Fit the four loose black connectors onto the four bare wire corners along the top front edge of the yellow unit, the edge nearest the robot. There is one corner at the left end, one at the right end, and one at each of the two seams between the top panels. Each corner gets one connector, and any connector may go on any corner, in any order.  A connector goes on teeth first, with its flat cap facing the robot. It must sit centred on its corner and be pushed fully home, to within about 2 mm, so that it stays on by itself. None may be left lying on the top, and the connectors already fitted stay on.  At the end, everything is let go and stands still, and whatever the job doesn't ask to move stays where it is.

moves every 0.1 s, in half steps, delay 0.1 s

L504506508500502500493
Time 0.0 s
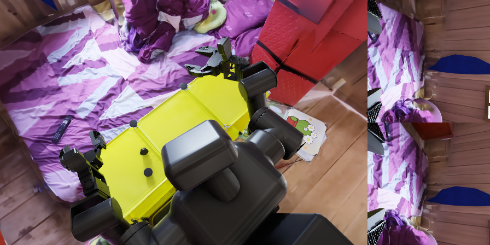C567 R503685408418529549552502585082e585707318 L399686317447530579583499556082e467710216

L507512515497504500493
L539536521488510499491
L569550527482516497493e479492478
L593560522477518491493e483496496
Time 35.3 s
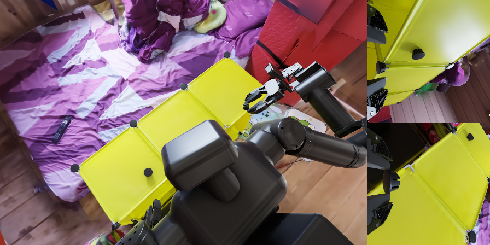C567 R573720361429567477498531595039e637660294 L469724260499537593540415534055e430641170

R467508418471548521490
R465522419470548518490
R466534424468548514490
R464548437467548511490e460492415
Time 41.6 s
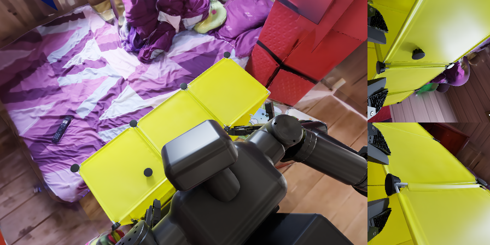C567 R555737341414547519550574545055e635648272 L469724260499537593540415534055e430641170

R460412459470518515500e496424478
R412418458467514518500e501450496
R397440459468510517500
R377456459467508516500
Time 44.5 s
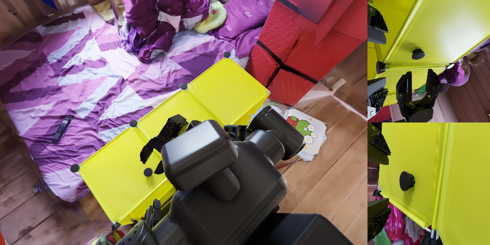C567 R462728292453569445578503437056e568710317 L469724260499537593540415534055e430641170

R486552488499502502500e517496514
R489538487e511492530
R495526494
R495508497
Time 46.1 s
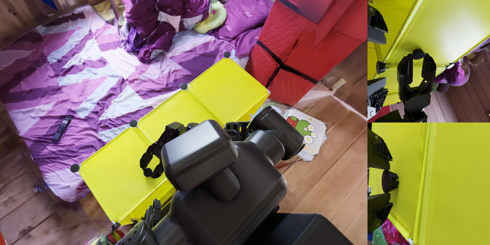C567 R460737290452568445577504437040e571709322 L469724260499537593540415534055e430641170

hold
hold
hold
hold
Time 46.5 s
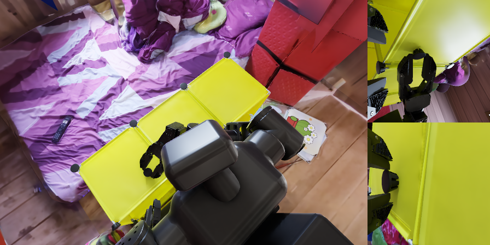C567 R460737289451568445577505437040e571709322 L469724260499537593540415534055e430641170

hold
hold
R500490500
R500482500
R501462508509500504490
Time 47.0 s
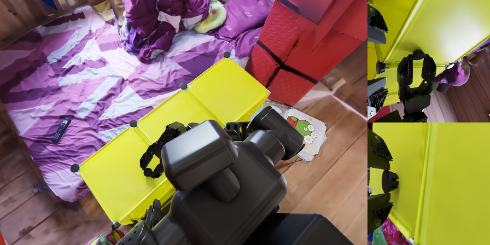C567 R460736290451568445577504436040e571709323 L469724260499537593540415534055e430641170

R504448518517500507490e495484548
R519444543536502518490e519472570
R530450568554504524490
R546458574559502520490
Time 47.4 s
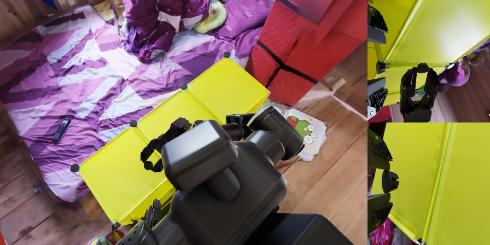C567 R462727298444573461574523437040e573705332 L469724260499537593540415534055e430641170

R550462572561500518490
R554476580561502514490
R555486581560504508490e551464531
R563498584560504501490e554468517
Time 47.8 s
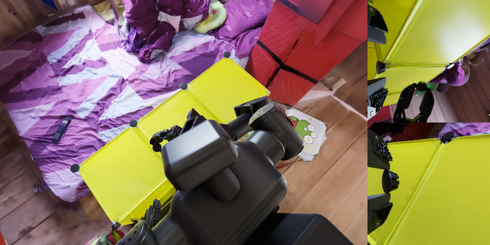C567 R471720317434575498566558453039e584696344 L469724260499537593540415534055e430641170

R571506583560504496490
R588512577557504492490
R600512573555504488490
R611516564550502481490
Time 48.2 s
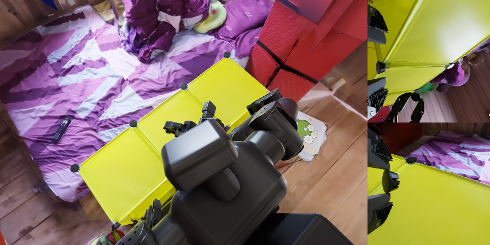C567 R486718336435568534565573480039e597687346 L469724260499537593540415534055e430641170

R616516558545502478490e592428492
R621514551539500476490e587412495
R625510549536498474490
R625506545534496470490
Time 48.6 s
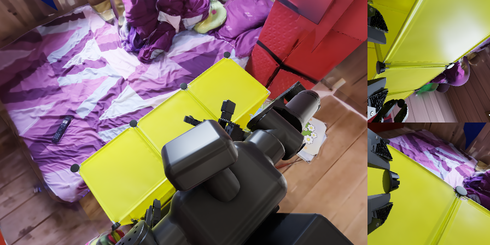C567 R510719349444561556575566503039e614671347 L469724260499537593540415534055e430641170

R627508536529494466490
R629506535524492463490
R631504534523492460490
R629504535523492460490
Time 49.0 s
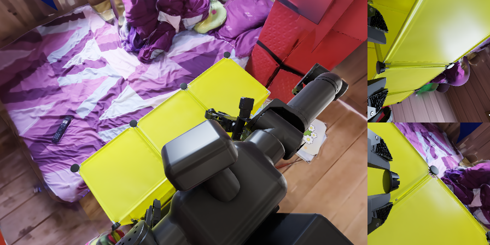C567 R535718358455560567587545519039e621647350 L469724260499537593540415534055e430641170

R631508536522492459490
R630506538522490459490
R629506540523488457490
R630506541521488456490
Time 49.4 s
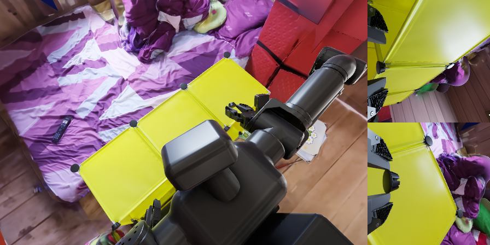C567 R560718366467559574594516530039e620628352 L469724260499537593540415534055e430641170

R629504543520488458490
R628504544518486457490
R630504545518484457490
R628512544516482457490
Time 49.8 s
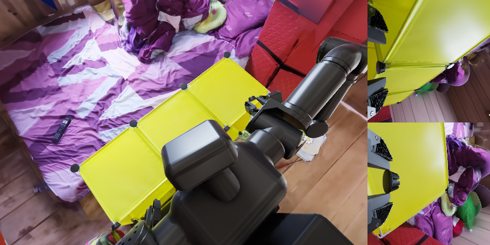C567 R585719375477556580591483538039e617618352 L469724260499537593540415534055e430641170

R628518544514484456490
R624534543512482455490
R618548544511480456490
R591564538507482463490
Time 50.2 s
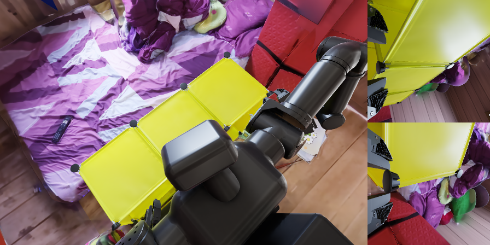C567 R609724384483554582576454546039e617617352 L469724260499537593540415534055e430641170

R569572534505484469490
R534556524504488481490
R518536516504492488490
R507516507501496496490
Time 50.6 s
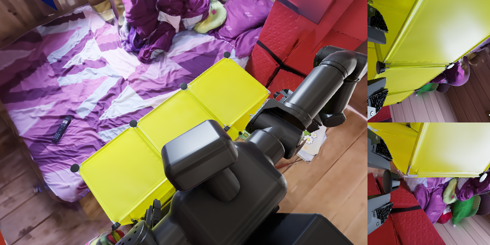C567 R621736389485555583561439551039e620625352 L469724260499537593540415534055e430641170

R502506504
hold
hold
hold
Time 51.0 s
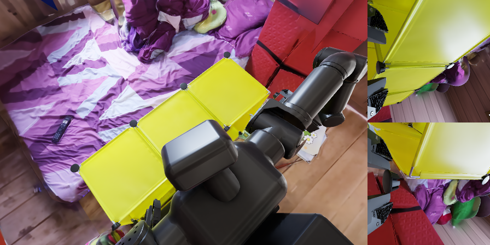C567 R621737390485555582560439552039e620627352 L469724260499537593540415534055e430641170

R495502504
R491506506
R485508507
R487506505
R488500504
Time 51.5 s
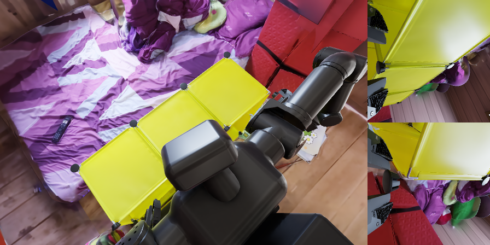C567 R620738391485555582560438552039e620627352 L469724260499537593540415534055e430641170

R488496504
R488494506
R488494506
R490498507
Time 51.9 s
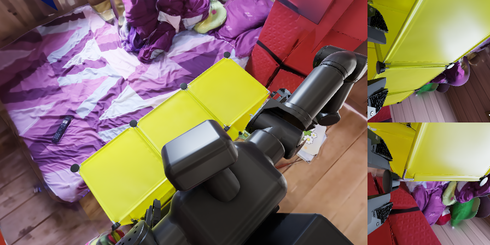C567 R618738392485555582560439552039e620626352 L469724260499537593540415534055e430641170

R490500510
R488500514
R487500515
R485498514
